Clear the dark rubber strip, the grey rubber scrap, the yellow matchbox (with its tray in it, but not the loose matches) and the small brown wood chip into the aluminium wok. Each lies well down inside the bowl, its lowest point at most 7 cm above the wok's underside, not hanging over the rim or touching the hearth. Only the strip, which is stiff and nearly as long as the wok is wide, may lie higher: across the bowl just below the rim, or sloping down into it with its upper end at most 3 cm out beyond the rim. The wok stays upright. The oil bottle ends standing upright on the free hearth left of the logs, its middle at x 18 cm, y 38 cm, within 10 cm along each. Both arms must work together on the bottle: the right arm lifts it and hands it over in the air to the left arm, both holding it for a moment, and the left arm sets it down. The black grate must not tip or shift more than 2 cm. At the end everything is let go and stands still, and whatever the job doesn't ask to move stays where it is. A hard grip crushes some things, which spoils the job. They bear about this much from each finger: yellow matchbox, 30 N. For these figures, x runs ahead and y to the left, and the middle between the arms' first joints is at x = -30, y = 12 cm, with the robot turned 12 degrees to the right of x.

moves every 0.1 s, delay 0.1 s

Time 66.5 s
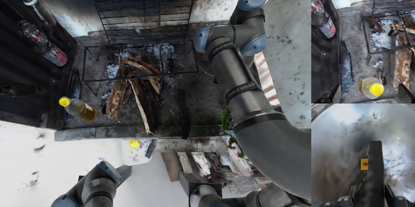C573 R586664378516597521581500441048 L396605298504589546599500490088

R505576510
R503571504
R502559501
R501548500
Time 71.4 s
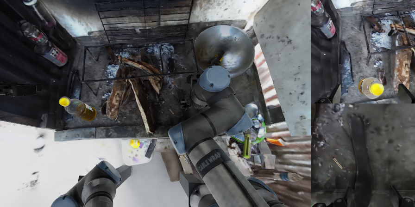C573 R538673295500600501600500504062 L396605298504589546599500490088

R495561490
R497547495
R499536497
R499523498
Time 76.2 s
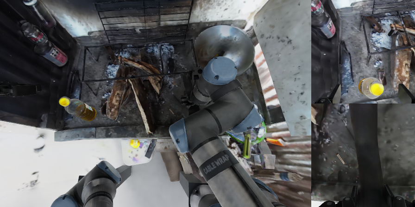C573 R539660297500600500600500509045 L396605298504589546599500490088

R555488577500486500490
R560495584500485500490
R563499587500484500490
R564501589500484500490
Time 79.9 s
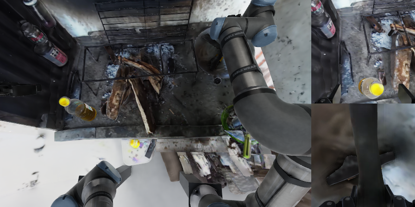C573 R596679379500600500583500556045 L396605298504589546599500490088

R500493500500500500520
R500487500500500500506
R500469500
R500453500
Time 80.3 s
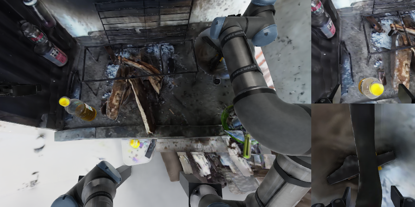C573 R596678379500600500583500556064 L396605298504589546599500490088

R502432493500500500523
R504417486500500500523
R507413476500500500524
R509414468500500500524
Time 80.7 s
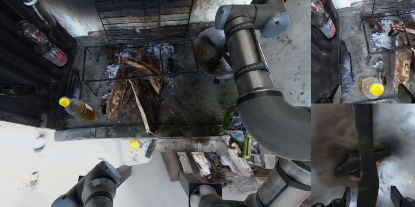C573 R596664377500600499583501556068 L396605298504589546599500490088

R510425466501500500517
R510436467
R508452473
R507465479
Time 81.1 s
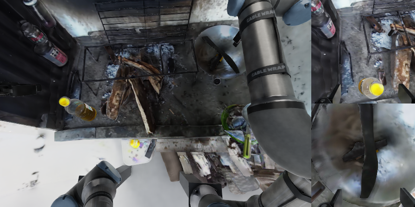C573 R598646370500600500583500556088 L396605298504589546599500490088

R504478486
R503487491
R502493495
R501496497
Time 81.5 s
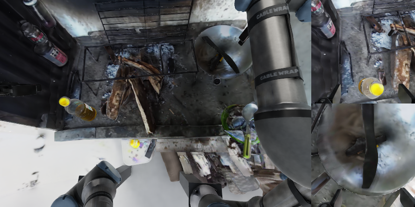C573 R599639366500600500583500556088 L396605298504589546599500490088

R501498498
R501499498
hold
hold
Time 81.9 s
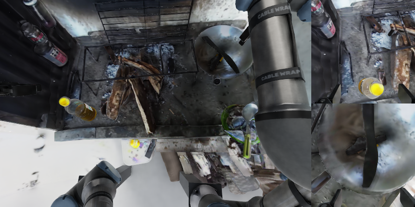C573 R599639366500600500583500556088 L396605298504589546599500490088

hold
hold
hold
hold
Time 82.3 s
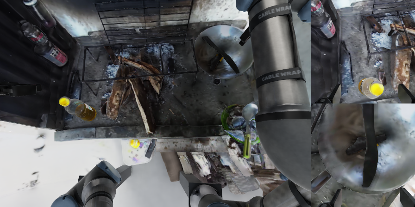C573 R600639365500600500583500556088 L396605298504589546599500490088

hold
hold
hold
hold
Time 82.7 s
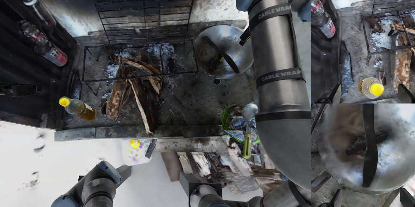C573 R600639365500600500583500556088 L396605298504589546599500490088

hold
hold
hold
hold
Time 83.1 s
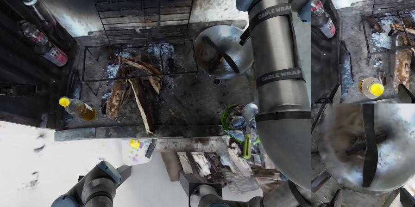C573 R600639365500600500583500556088 L396605298504589546599500490088

hold
hold
hold
hold
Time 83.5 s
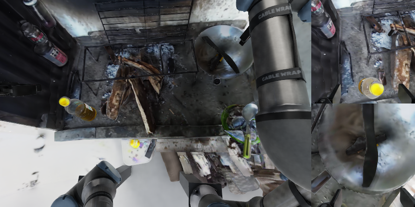C573 R600639365500600500583500556088 L396605298504589546599500490088

done
